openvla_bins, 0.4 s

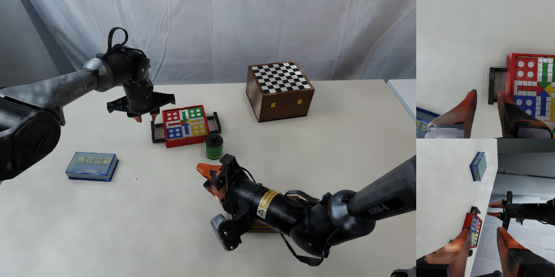R -1 78 550, -73 -26 63, -24 -77 -59, 29. L -168 -61 749, -5 40 91, 98 -15 12, 26. Camera 592, -3 -68 -73

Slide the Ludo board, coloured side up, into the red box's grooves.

128 128 128 128 128 128 77 128 129 128 128 128 128 69
